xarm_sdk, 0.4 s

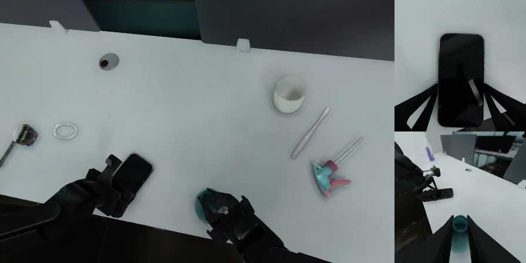R 452 -48 141, 59 71 -38, 77 -64 0, 24. L 473 203 14, 38 -19 -91, -43 -90 1, 86. Camera 326 -126 830, 37 16 -92, 13 -98 -12
right.set_servo_cartesian([452.2, -48.4, 141.2, 179.9, -67.5, 50.4])
right.set_gripper_position(203)
left.set_servo_cartesian([472.7, 202.6, 14.4, 179.3, -24.9, -25.2])
left.set_gripper_position(727)

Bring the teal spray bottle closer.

right.set_servo_cartesian([451.3, -49.3, 141.3, 179.5, -67.9, 50.9])
right.set_gripper_position(468)
left.set_servo_cartesian([471.4, 195.7, 16.9, 179.2, -25.5, -26.2])
left.set_gripper_position(850)
